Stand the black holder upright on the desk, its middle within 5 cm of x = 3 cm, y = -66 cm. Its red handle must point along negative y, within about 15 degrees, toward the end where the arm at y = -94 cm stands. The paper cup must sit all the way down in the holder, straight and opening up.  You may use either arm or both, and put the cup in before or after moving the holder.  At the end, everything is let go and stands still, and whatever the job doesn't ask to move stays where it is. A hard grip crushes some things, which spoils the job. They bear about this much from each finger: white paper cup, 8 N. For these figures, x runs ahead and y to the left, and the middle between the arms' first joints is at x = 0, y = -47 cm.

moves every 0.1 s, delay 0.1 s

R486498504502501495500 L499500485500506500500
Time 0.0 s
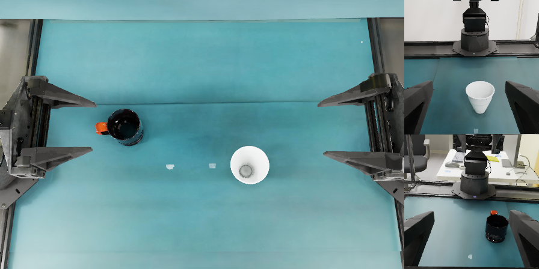C574 R536626287400499497497497600065 L461630288600506502502502400066

R472495507504503489500 L498500469500512500500
R475493508503503492500 L498500473500510500500
R472492509503503491500 L497500473499510500500
R466491510504503490500 L495500470499511500500
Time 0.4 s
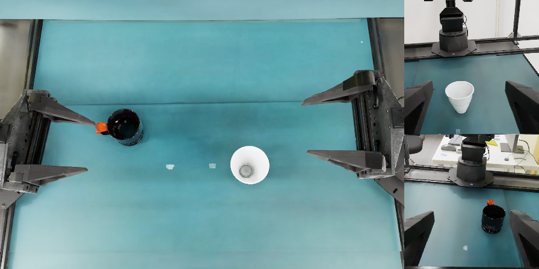C574 R529627289401510499498494600065 L460631279599506491491503400066

R462493512505503488500 L494500466499513500500
R461495512505502488500 L491499464499514500500
R460497512505502487500 L490499465499514500500
R460498512505501487500 L489499465499514500500
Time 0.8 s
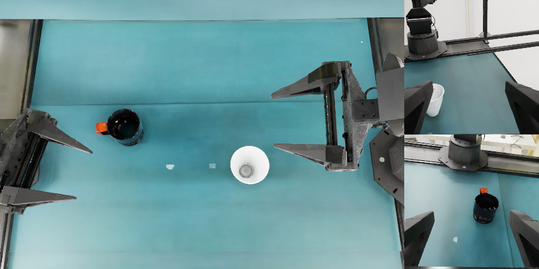C574 R516629292404529502499487599065 L456631265596506473473503404066

R460500512504500488500 L487499466499514499500
R460501512502499489500 L486499467499514500500
R460502512500500489500 L485498467499514500500
R474497509499501494500 L490499479499509500500
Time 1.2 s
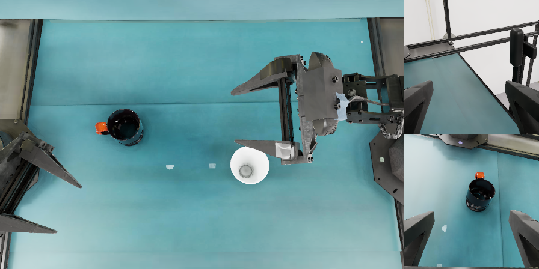C574 R503635296411546503494483598065 L451631252590506456456503410066

R475499508501499494500 L490498482499508500500
R470502509502498492500 L489498482499508500500
R464506511502497490500 L485498476499510500500
R476499509501499494500 L489498483499507500500
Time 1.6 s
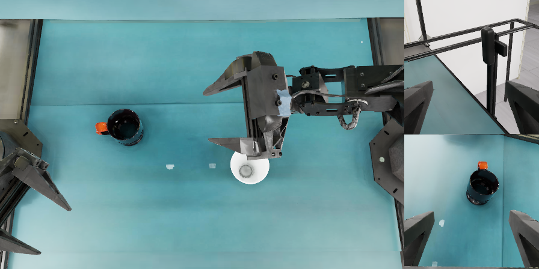C574 R495639297417556501490482598065 L447631246585506448448503415066

R476501508500498495487 L495498493499503500500
R473504508500497494487 L500498500
R468509510500496491493 L501497501
R478501509500498495500 L501498501
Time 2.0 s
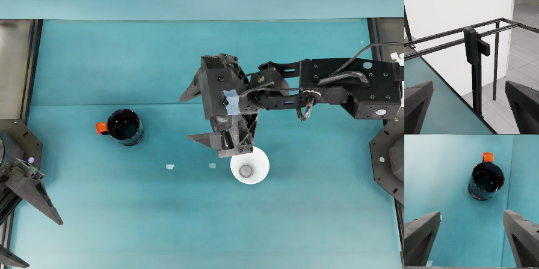C574 R487647299425566499483483597053 L444631242583506444444503417066

R479503509500497496487 L501498501
R475506508500495495487 L501498501
R472512509499495493493 L501498501
R480502508499497496500 L500498500
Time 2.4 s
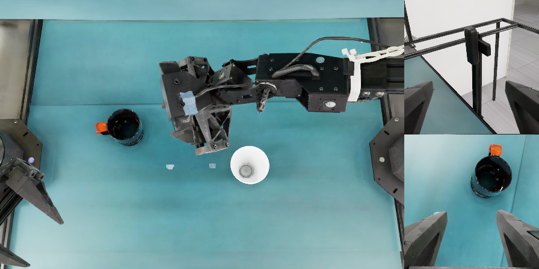C574 R478657301435576494474486596040 L445631242583507444444503417066

R481503508499496496495
R479507508499494496495
R476514509498494494500
R483504508498496497500
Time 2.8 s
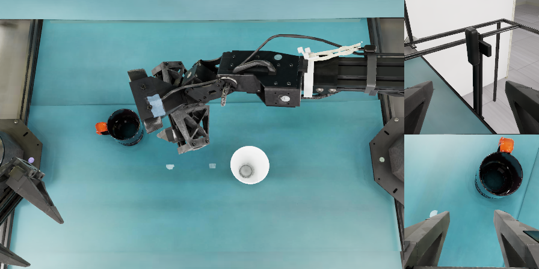C574 R473665302443582489467489594036 L445631243583506445444502417066

R485504507498495498500
R484506507498494498500
R484509507498494497500
R485504507498495498500
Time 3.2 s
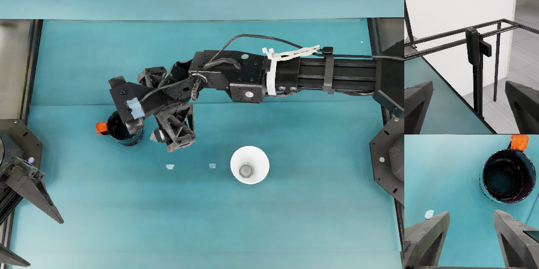C574 R469675303452586483459495591036 L445631243583506445445502417066

R487499506498496499500
R490495506498497501500
R491492505498497502500
R492489505499498502500
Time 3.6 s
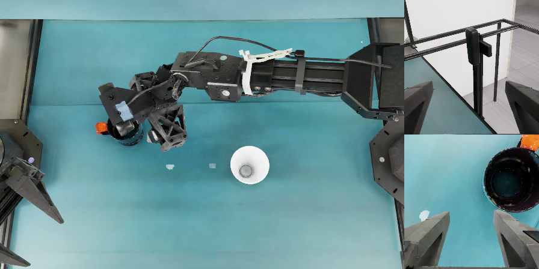C574 R467683303459589479454500589036 L445631243583506445445502417066

R492486506499498503500
R493485506499498503500
R493485506499498503500
R493485505499499503500
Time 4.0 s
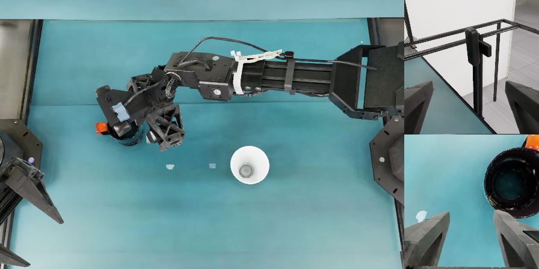C574 R466686303462589476451503587036 L445631243583506445444502417066

R493484505499499503500
R494481505500500504500
R495478505500500505500
R495477505500500505500
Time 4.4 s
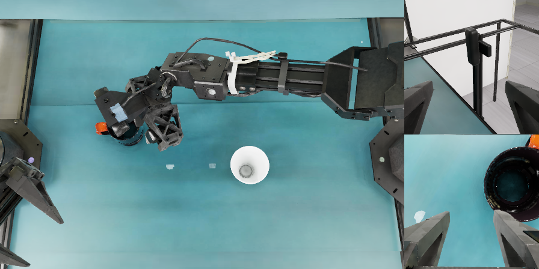C574 R466689303464590475450504587036 L445631243583506445444502417066

R495477505500501505500
R495477505500501505500
R495477505500501505500
R495479504500501505500
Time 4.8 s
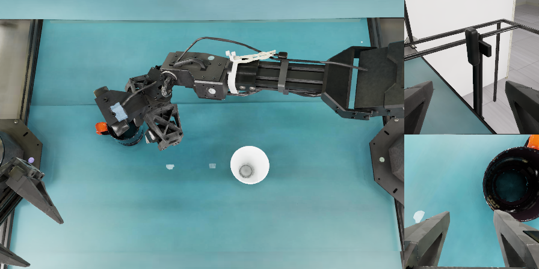C574 R465688304464590475450504587036 L445631243583506445444502417066

R496481503500500504500
R497486501
R499493500
R500497499
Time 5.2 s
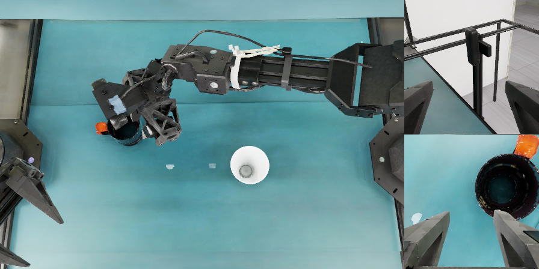C574 R464684305461588475450503587036 L445631243583506445444502417066

R500498499
hold
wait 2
R495506499
R490512497
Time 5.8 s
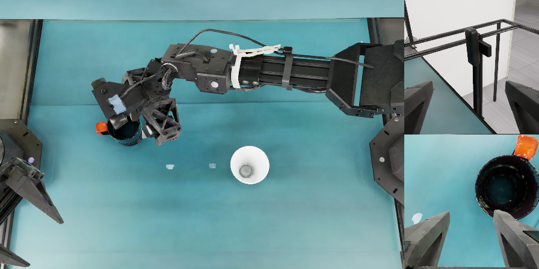C574 R463682305460588475450502587036 L445631243583506445444502417066

R488520495
R489529493
R490530492
R490530489
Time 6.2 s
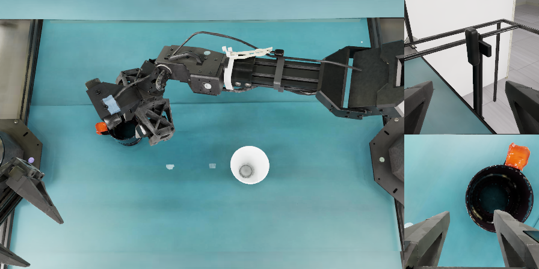C574 R460686305459588475450501587036 L445631243583506445444502417066

R492527489
R494525491
R497520492
R498517495
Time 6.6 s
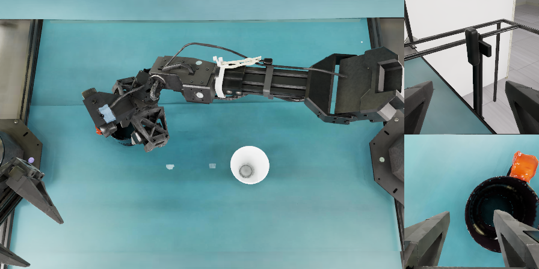C574 R457691303459588475450501587036 L445631243583506445444502417066

R499513495
R500512495
R501512495
R501512495
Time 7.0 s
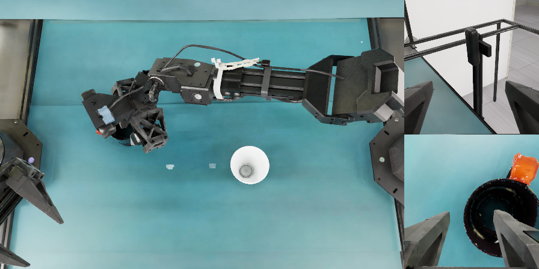C574 R456692303459587475450501587036 L445631243583506445444502417066

R501513495
R501509496
R501505497500500499464
R500503498500500500464
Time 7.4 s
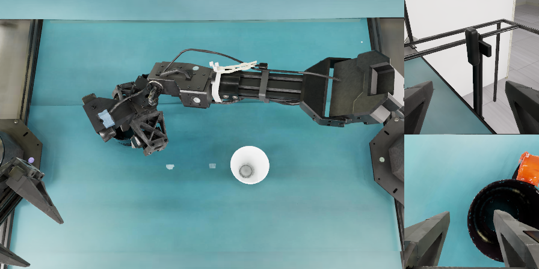C574 R456694302460588475450502587021 L445631243583506445444502417066

R501503500500500499479
R501502501
hold
R501502501
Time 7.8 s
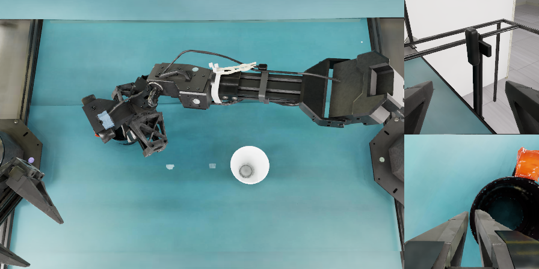C574 R456694302460588475450502587002 L445631243583506445444502417066

R501500501
R501497500
R501488501
R501480501
R499480501
R498483501
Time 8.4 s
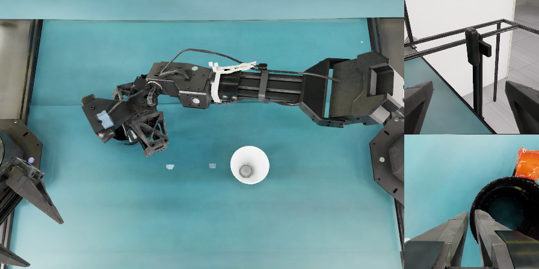C574 R458693302463589474450504587002 L445631243583506445444502417066

R497485501501500503499
R497486501501500503499
R497486501501500503499
R497486500500500503499
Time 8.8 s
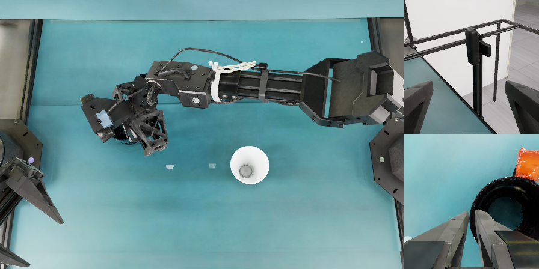C574 R458693302463589475450504587002 L445631243583506445444502417066

R497487500
R497489500
R498494500
R499498500
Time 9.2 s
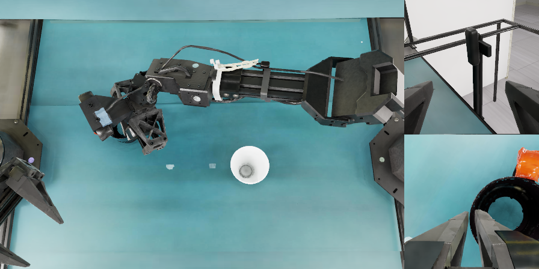C574 R457690302461589475450502587002 L445631243583506445444502417066

hold
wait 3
R503495500500506500499
R504492498500513500499
R511493496501518499499
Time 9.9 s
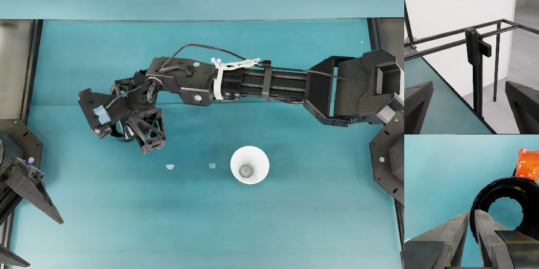C574 R457687303457588478457502590002 L445631243583506445444502417066

R517498494501520499499
R521503495501520498499
R522505498501521498499
R522507502501521498499
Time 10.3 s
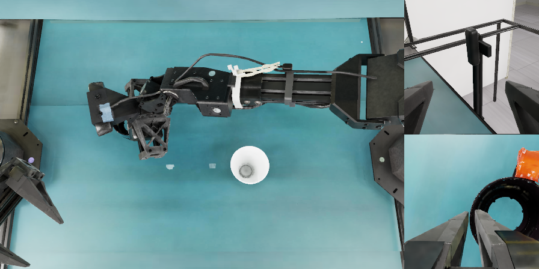C574 R462683301453588490483503599002 L445631243583506445444502417066

R523508502501521498499
R523508504502521498499
R523509505502520498499
R522510506502520498499
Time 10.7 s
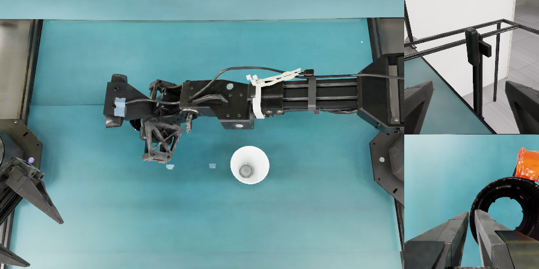C574 R468683303452587501509503600002 L445631243583506445444502417066

R522510507502520498499
R522510509502520497499
R523511510502520497499
R523511510502520497499
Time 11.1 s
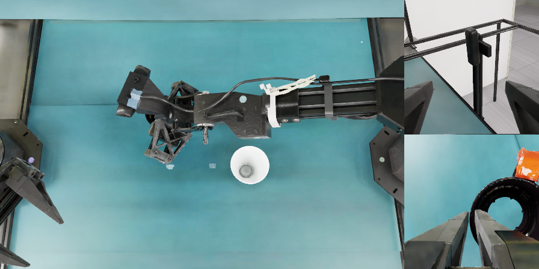C574 R474682305453587514536504593002 L445631243583506445444502417066

R524511512502520496499
R524511513503520496499
R525511513503520496499
R525512514502520496499
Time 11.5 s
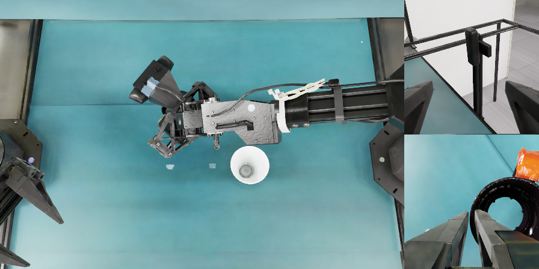C574 R481682309459587526561505579002 L445631243583506445444502417066

R525511514502521496499
R526512515502521496499
R527511515503521496499
R528511515502521495499
